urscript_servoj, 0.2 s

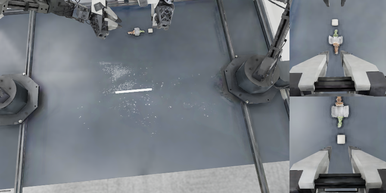R joints -46 19 16 23 40 -59, 273 -111 65, -2 37 -93, 100 1 -1, 29. L joints 46 24 24 85 -34 -51, 273 39 71, 1 -83 -56, -100 -1 -1, 20. Camera -277 -25 828, 29 -2 -96, -9 -100 -1
servoj([-0.7990, 0.3266, 0.2860, 0.4001, 0.7048, -1.0330]) # right
rq_move(136) # right
servoj([0.8103, 0.4115, 0.4210, 1.4813, -0.6002, -0.8891]) # left
rq_move(174) # left

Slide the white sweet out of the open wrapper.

servoj([-0.7972, 0.3198, 0.2794, 0.3992, 0.7028, -1.0280]) # right
rq_move(131) # right
rq_move(171) # left
